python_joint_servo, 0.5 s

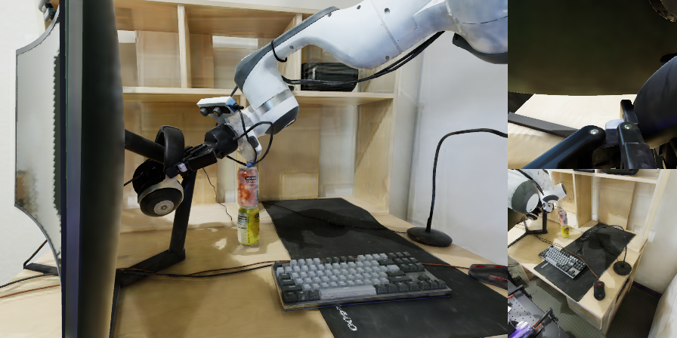R joints -5 50 40 -79 38 112 65, 562 479 262, -44 79 -43, 87 49 2, 15. Camera 11 383 351, 98 -15 -16, -15 -99 0
arm.servo_j([-0.080, 0.881, 0.697, -1.383, 0.657, 1.955, 1.141])
arm.gripper.move(0.015)

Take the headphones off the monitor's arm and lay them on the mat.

arm.servo_j([0.000, 0.959, 0.663, -1.166, 0.566, 1.822, 1.150])
arm.gripper.move(0.000)
